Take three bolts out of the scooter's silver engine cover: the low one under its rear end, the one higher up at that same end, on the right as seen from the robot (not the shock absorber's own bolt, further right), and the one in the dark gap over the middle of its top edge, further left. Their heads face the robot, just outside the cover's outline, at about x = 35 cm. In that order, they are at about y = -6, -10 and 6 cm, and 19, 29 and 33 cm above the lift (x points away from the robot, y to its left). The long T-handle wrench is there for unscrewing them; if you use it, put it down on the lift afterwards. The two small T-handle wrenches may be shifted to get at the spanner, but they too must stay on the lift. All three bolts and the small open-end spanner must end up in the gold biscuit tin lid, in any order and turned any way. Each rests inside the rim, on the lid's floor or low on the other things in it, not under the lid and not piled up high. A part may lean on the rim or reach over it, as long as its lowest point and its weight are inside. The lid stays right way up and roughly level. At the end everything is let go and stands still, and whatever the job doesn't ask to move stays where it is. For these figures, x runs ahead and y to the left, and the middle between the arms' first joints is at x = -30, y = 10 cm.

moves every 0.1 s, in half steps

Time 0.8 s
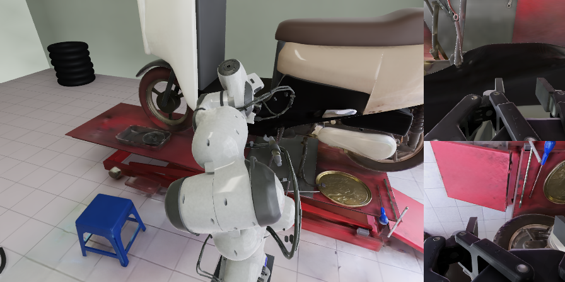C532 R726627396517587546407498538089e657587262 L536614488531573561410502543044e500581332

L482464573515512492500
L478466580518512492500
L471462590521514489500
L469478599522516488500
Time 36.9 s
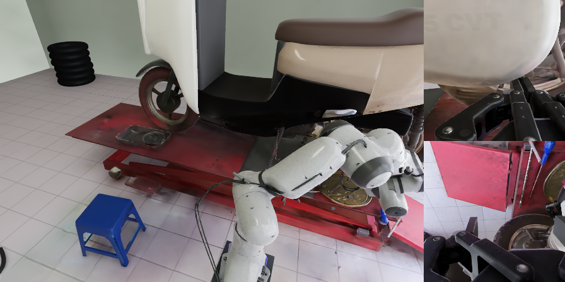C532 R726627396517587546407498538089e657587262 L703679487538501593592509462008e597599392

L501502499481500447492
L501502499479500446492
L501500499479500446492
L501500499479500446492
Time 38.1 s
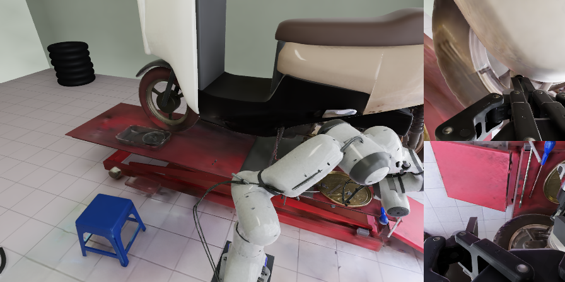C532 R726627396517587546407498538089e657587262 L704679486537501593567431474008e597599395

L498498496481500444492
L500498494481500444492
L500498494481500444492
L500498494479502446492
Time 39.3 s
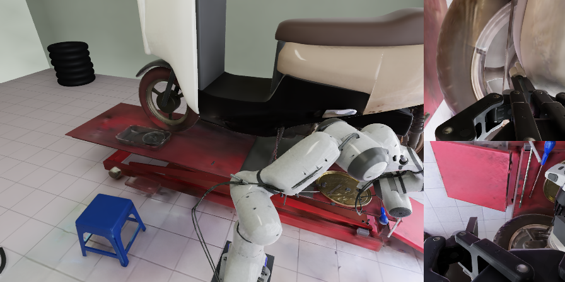C532 R726627396517587546407498538089e657587262 L704678485536501593511401497008e596598397

L500498500498502493492
L500498500500502494492
hold
L497498492
L492498482
L484498464
L477500446
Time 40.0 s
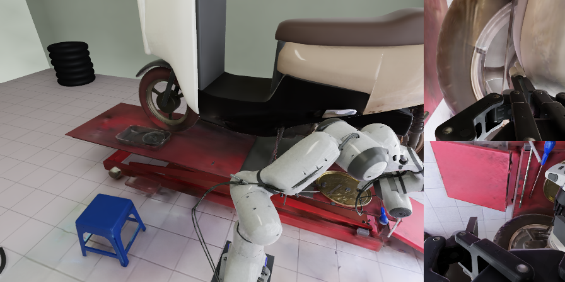C532 R726627396517587546407498538089e657587262 L704678485536501593510401497008e596598397

L469500425
L462498411
L449512407499504510492
L440522409497502524492
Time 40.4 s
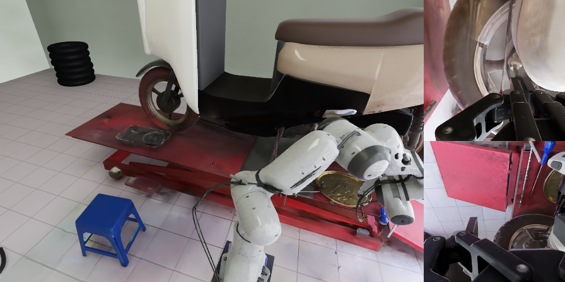C532 R726627396517587546407498538089e657587262 L701679475538502592512401497008e594594394

L432532429496502537492
L427534455496500545492
L428538475495500550492
L431542483494500551492
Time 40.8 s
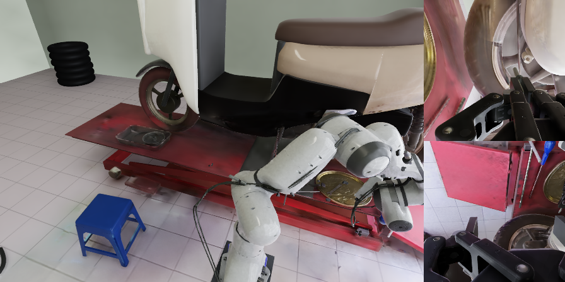C532 R726627396517587546407498538089e657587262 L695685468539510592532405496008e591590392

L436546490491502551492
L439548493491504551492
L440550497492506553492
L441552500492506553492
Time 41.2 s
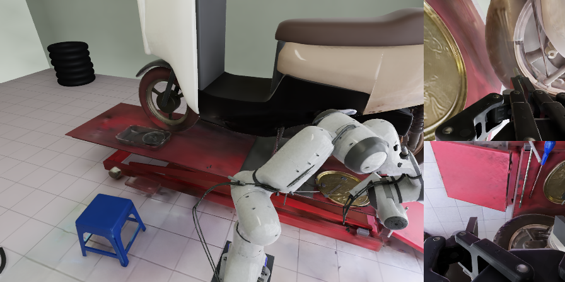C532 R726627396517587546407498538089e657587262 L690692468538521590554416497008e589588393

L443556502492508553492
L445558504494510551492
L447560508492512550492
L449564511492512550492
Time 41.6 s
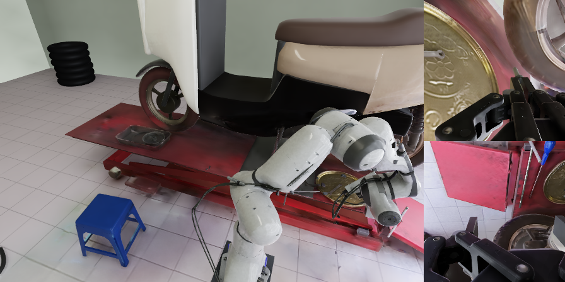C532 R726627396517587546407498538089e657587262 L685700469537533587573432495008e589588395

L454566515492512547492
L461566516493512543492
L467566516493510537492
L476552511495506526492
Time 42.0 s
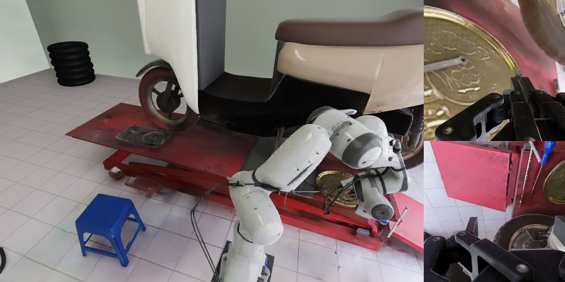C532 R726627396517587546407498538089e657587262 L680708472535542584584447491008e588588398

L486548509497504519492
L495542509498502514492
L499540510498502511492
L499540513498502509492
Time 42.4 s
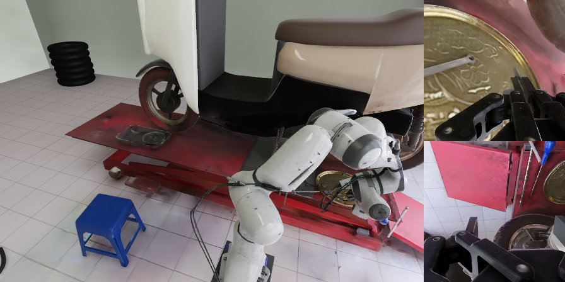C532 R726627396517587546407498538089e657587262 L679712473534544583587452490008e590590399

L499538513498502509492
L499536513498502509492
L499534513498502509492
L500534511499502507492
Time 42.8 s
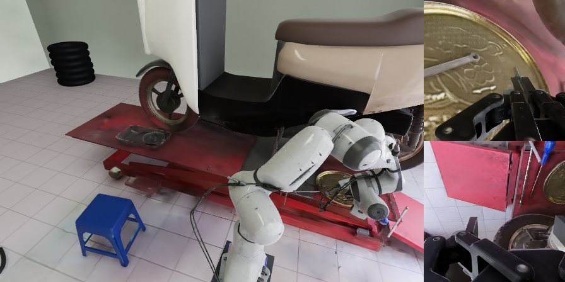C532 R726627396517587546407498538089e657587262 L679715475534546582588454489008e591592400

L500528508497502506492
L500524506
L500518503
L499516501
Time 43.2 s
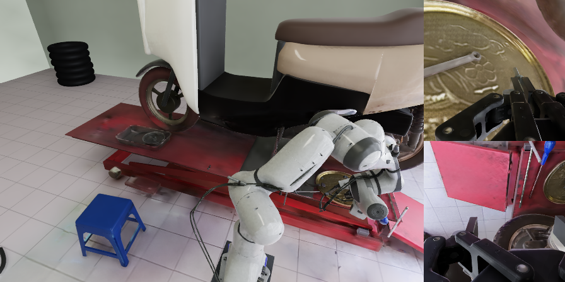C532 R726627396517587546407498538089e657587262 L679716476533546582589455489008e592593401

L499516501
L497514503
L499510501
L499506501
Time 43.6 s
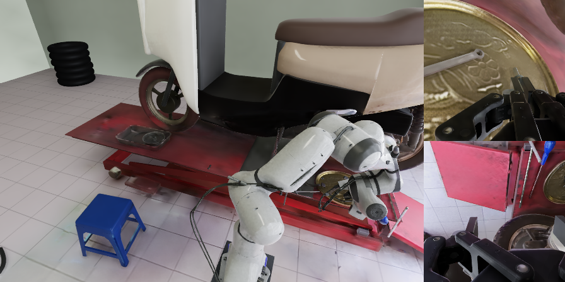C532 R726627396517587546407498538089e657587262 L679718476533547582589456489008e592594401

hold
hold
hold
hold
L500498500500500500514
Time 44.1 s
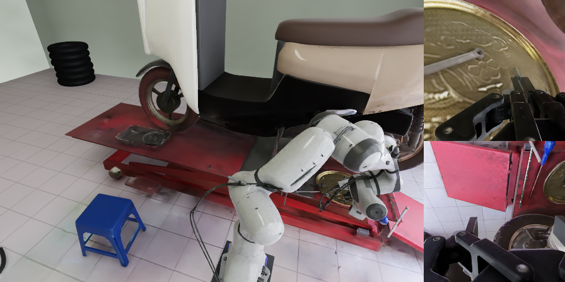C532 R726627396517587546407498538089e657587262 L679718476533547582589456489008e592594401

L500498500500500500508
L500498500500500500507
hold
hold
